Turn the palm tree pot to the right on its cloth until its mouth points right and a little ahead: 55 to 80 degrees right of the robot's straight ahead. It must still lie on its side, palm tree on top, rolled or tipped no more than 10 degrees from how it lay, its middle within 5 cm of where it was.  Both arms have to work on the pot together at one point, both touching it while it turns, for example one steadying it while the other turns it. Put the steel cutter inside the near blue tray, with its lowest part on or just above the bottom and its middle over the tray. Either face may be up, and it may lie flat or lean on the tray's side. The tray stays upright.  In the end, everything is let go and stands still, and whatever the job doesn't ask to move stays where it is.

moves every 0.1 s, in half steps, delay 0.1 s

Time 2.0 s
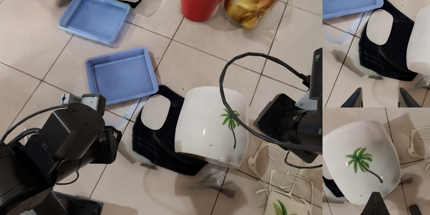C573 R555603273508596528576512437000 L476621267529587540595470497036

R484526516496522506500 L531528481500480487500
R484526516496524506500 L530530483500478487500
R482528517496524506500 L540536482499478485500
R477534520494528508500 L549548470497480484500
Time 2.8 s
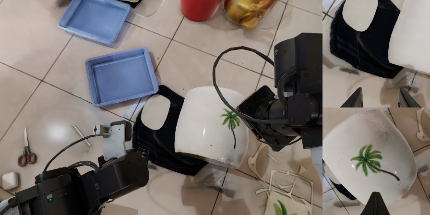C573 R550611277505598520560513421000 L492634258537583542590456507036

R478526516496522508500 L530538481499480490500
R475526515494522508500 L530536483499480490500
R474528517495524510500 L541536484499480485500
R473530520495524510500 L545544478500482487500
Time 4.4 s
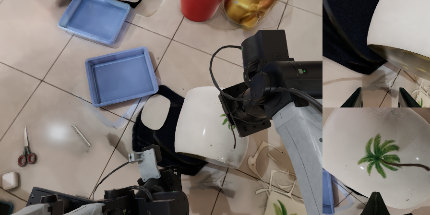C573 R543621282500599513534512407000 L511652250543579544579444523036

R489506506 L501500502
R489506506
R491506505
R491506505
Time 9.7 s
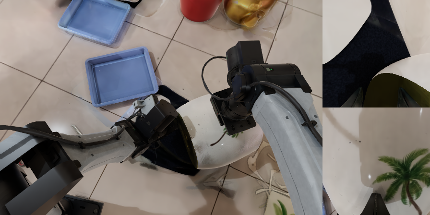C573 R542634283500600504533504406000 L512667290544581538573443537035

R500522487491500503500 L523478507503506490500
R499522485489500504500 L518482502502506493500
R499524484488500502500 L515486501502504493500
R499522485491500503500 L513488500502504493500
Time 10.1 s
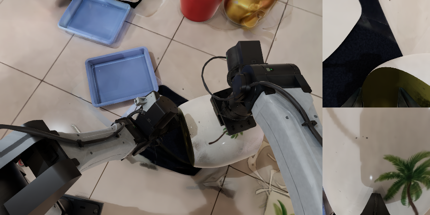C573 R542634283500600504533504406000 L513666291547580538572441535035

R499522485491500503500 L510490499
R499522484489498504500 L507494496
R499522484489500504500 L506494494
R499522485489500504500 L504496494
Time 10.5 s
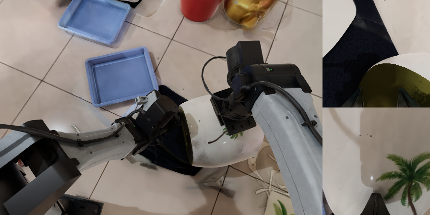C573 R542634283501600504533504406000 L514665292548579539572439534035

R499522485491500503500 L502496495
R499522485491500503500 L502496495
R499512485489500504500 L485494493
R499502484489500504500 L465494491
R499488490492500503500 L436492486497500503500
R499474492497500503500 L407498481494496508500
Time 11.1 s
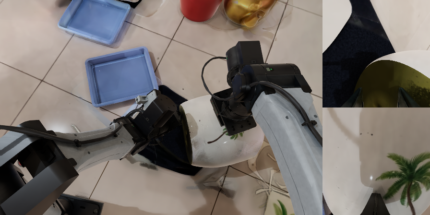C573 R542634282500600502533502405000 L514662291553576537570436531035

R502462499 L384512483491492516500
R503448508513500502500 L366534480484488527500
R506438517522500501500 L366538478481486530500
R507430514527500499500 L368534480481486532500
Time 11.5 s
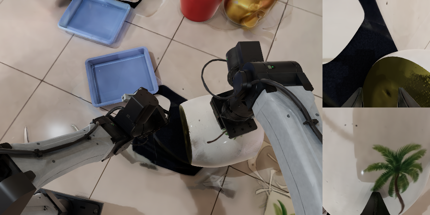C573 R541633280499600498533499405000 L501659290550580534571440537035

R507418514532500500500 L369536482481486532500
R508412512534500499500 L368540480481486532500
R510416511531500498500 L369544475479486532500
R512422511528500497500 L370548473479488532500
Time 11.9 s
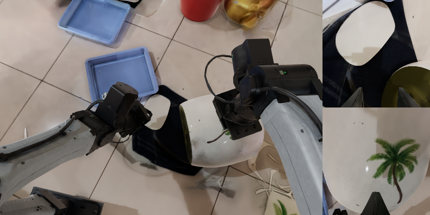C573 R541626280498600508533508406000 L486660291540587529574450545035

R512424511528500497500 L372552472479488532500
R512424511528500497500 L373554470478488533500
R513430513527500497500 L373558463476488534500
R513436513524500496500 L375562463476490534500
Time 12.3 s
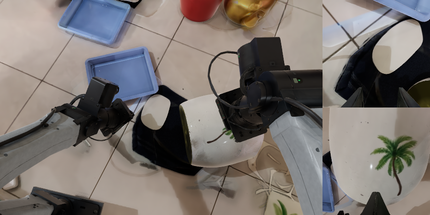C573 R541622280498599514533514406000 L472663291531592524575461553035

R513442513522500497500 L376564460474490534500
R513446513520500495500 L375572456470490536500
R513448513520500495500 L374574454468490536500
R512450511518500496500 L378572457469490538500
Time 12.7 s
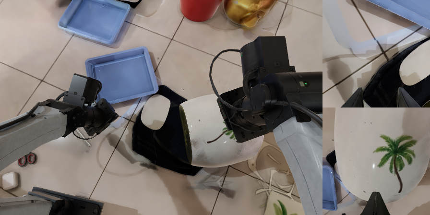C573 R541620280498599515533515407000 L458669291523596516575472560035

R512452511518500496500 L378566459471490538500
R512452511518500496500 L381560462471490538500
R512452511518500496500 L386556459473492537500
R511460507516498497500 L405548458474494534500
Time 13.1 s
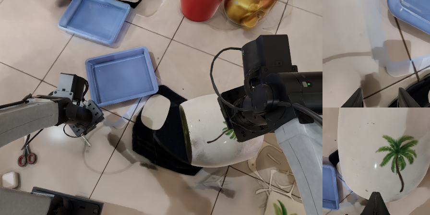C573 R542617281498598520533519407000 L445675291514599509574484565035

R510478503509498497500 L417542455478496529500
R507494502 L424538456481496524500
R505502502 L428536451480496522500
R503502503 L434536451480498522500
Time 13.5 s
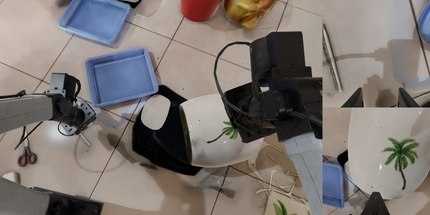C573 R542614281499597524534522409000 L437679291509599506574489566035

R501502504 L442532454481498519500
L446532453481498519500
L448530454483498518500
R501504502 L450528454483496518500
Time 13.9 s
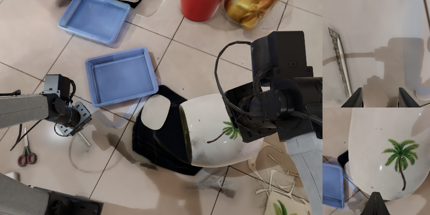C573 R543614281499597524534523409000 L434680291508600506575490566035

R500504500 L450528452482496517500
L455528450481496517500
R500504500 L462526450481496517500
L467524452481496517500
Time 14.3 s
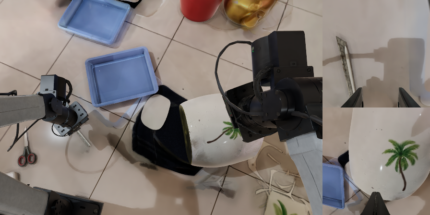C573 R543614281500597524534523409000 L431681291507600506575491566035

R500504500 L467522452482496517500
R500504500 L469522452482496517500
L469522452482496517500
R498504501 L472520455484496514500
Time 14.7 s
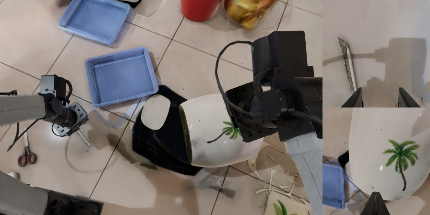C573 R543614281500597524534523409000 L430682290505600504575493566035

L479516458485496512500
L486510471490498508500
L494506481495498504500
L497502491
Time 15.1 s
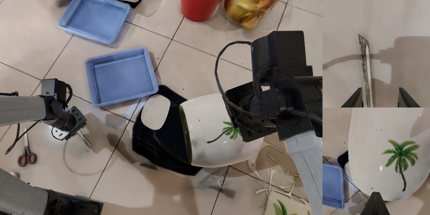C573 R543614281500597524534522409000 L427684285500600499574501567035

hold
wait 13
L499502498
L497506492
L498508488
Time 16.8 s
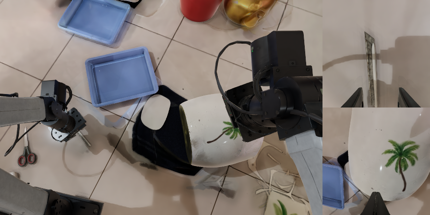C573 R543614281500597524534522409000 L427684284500600498574502568035

L497512491
L498512494
L498512494
L499516492
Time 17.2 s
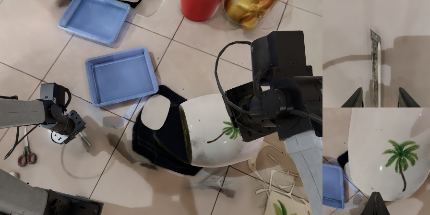C573 R543614281500597524534522409000 L426685283500600499573501568035

L500522494
L499522492
L501522491
L502522493
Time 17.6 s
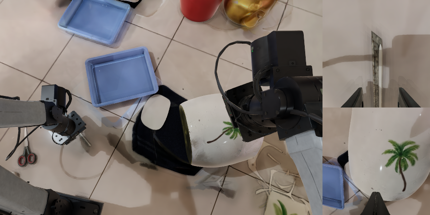C573 R543614281500597524534522409000 L426687283500600499573501569035

L502522493
L502522493
L502524493
L502520493
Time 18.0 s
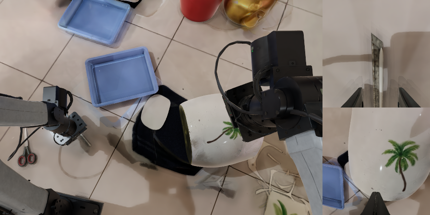C573 R543614281500597524534522409000 L426690283500600499573501569035

L502522493
L502522493
L502520493
L502520493
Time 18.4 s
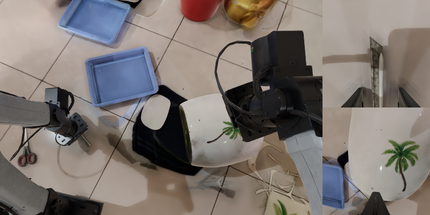C573 R543614281500597524534522409000 L426692283500600499573501569035

L502522495
L500500500500500500500
hold
L500498500
hold
L500496500
L501496502
L501496502502502499465
L499496504502502499465
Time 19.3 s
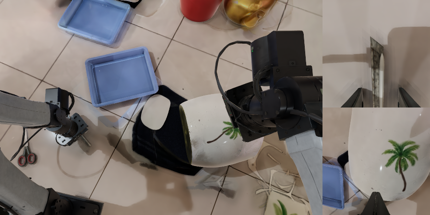C573 R543614281500597524534522409000 L426692283500600499573501569013

L501496502502500499487
L499496504503500501490
L499496503503500501490
L501496502501500502490
L501474502
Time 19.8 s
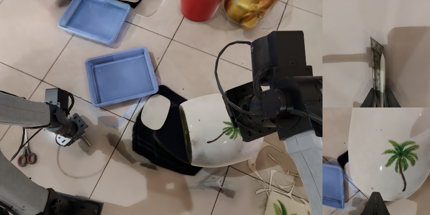C573 R543614281500597524534522409000 L426692283500600499572501569010

L500452506
L505418521
L511396538506502500490
L525418572511500501490
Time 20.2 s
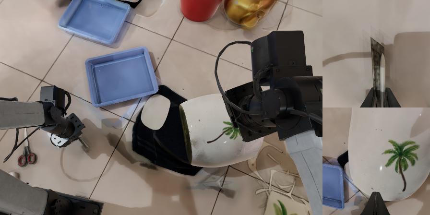C573 R543614281500597524534522409000 L427679282500600496572503569010

L538448599513500502490
L547476594507500502490
L549496582
L550508578
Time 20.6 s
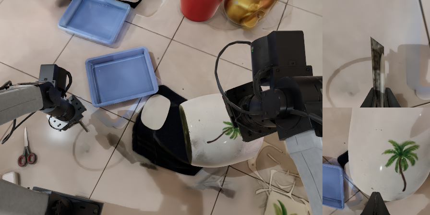C573 R543614281500597524534522409000 L432673295500600501574499568010

L552512577
L553512581
L551514582
L553514579
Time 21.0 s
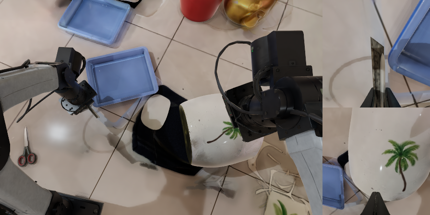C573 R543614281500597524534522409000 L440673308500600501574499568010

L553516579
L554516579
L555518580
L554518579
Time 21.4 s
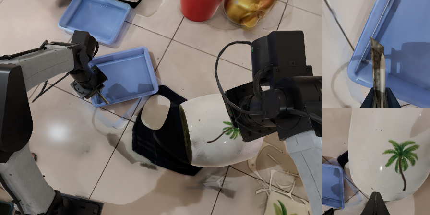C573 R543614281500597524534522409000 L447673321500600500573500568010

L556520578
L556522578
L554542570
L549558562
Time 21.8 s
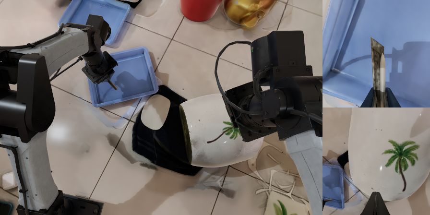C573 R543614281500597524534522409000 L455673334500600501573499568010

L542568547
L531558529
L522556516
L517554507
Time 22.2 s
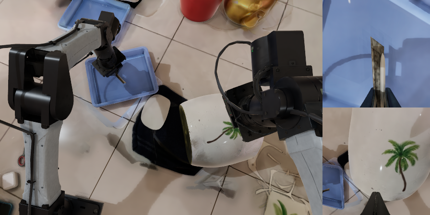C573 R543614281500597524534522409000 L458680340500600500573500569011

L513556502
L515556501
L515550501
L515548499
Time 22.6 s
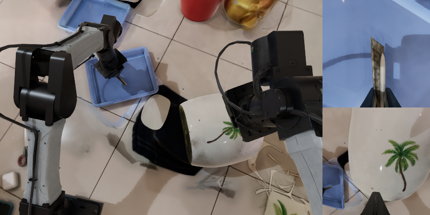C573 R543614281500597524534522409000 L458685340500600500572500569011

L515548499
L515548499
L514548497
L514542497
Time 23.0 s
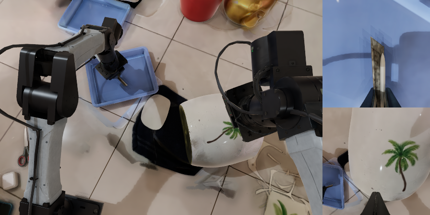C573 R543614281500597524534522409000 L458688340500600500572500569011

L514536497
L514532497
L514532497
L511526496
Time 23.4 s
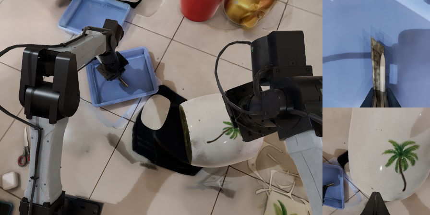C573 R543614281500597524534522409000 L459691340500600499573501569011

L507512502
L502504506
L499504503
L498502501
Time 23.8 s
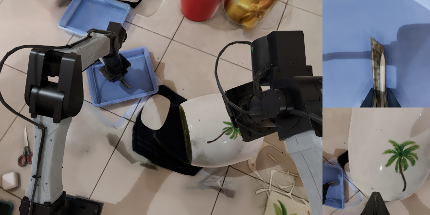C573 R543614281500597524534522409000 L460692340500600499572501569011

L498502501
L497502499
L497502499
L497502497
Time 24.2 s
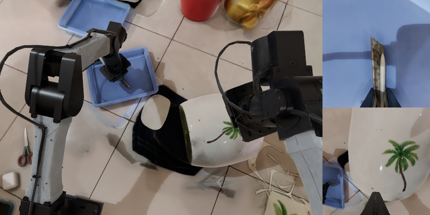C573 R543614281500597524534522409008 L460692340499600499572501569016

L497502499
L497502497
L497502499
L497502499
L497502499
L497502499
L497502499
L497502499
L497502499
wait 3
R502500499500500500540 L497500499500500500540
R502500499500500500540 L497498499500500500540
R499500498500500500537 L501480497499500498531
R499500498500500500515 L503462497499500496506
R499500498498500501507 L504434499
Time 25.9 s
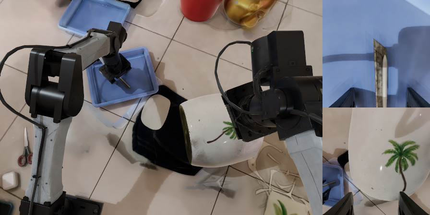C573 R543614281499597524534522409053 L460692340498600499572503569053

L506404504
L508384516509500495500
L512378534516500492500
L514374542520500491500
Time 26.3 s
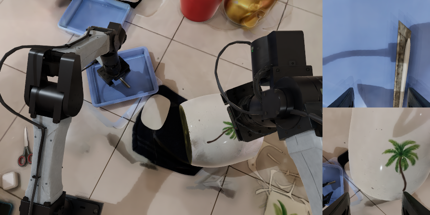C573 R543614281499597524534523409053 L458687336496600491572509568053

L513380538520500491500
L512390530516500492500
L511398526514500493500
L512404528516500492500
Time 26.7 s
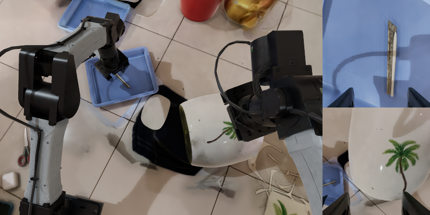C573 R543614282499597524534522409053 L459679337496600492572508569053

L511408526516500492500
L511414526516500492500
L511414526516500492500
L510412524516500492500
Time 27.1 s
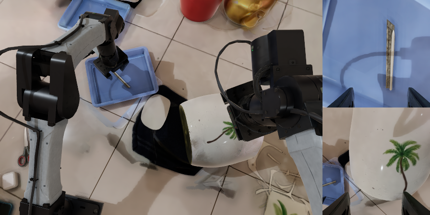C573 R543614282499597524534523409053 L459677338496600493572508569053

L510410524516500492500
L510410524516500492500
L510414524516500492500
L510422524516500492500
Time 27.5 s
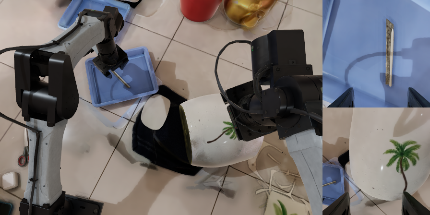C573 R543614282499597524534523409053 L459674338496600493572508569053

L510426522516500492500
L510428522516500492500
L510428522516500492500
L510428522516500492500
L508434518514500493500
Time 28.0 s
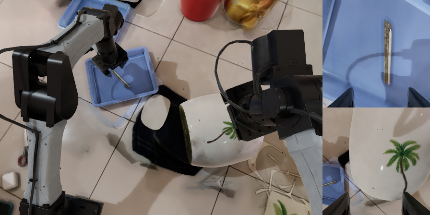C573 R543614282499597524534523409053 L459671339497600495572505569053

L506452513509500495500
L506476504
L504496501
L503504497
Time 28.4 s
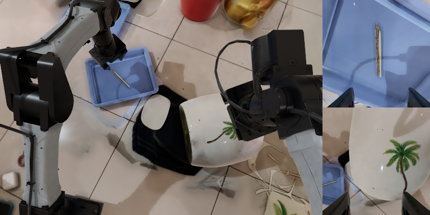C573 R543614282499597524534523409053 L460665341499600500572501569053

L501504497
L500504500
L500504500
L500504500
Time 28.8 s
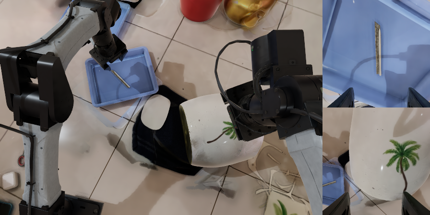C573 R543614282499597524534523409053 L460664341499600500572501569053

L499506498
L499506498
L499506498
L499506498
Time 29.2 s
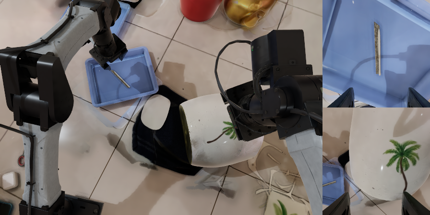C573 R543614282499597524534523409053 L460664341499600500572500569053

L499506498
L499506498
L499506498
L499506498
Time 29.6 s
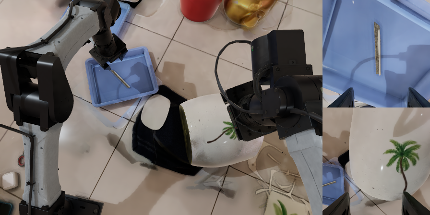C573 R543614282499597524534523409053 L460664341499600500572500569053

L499506498
L499506498
L499506498
L499506498
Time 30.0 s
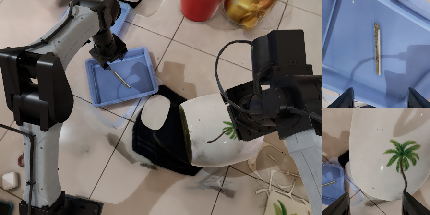C573 R543614282499597524534523409053 L460664341499600500572500569053

L499506498
L499506498
L499506498
L499504498
L499504498
L499504498
L499506498
L499504498
done
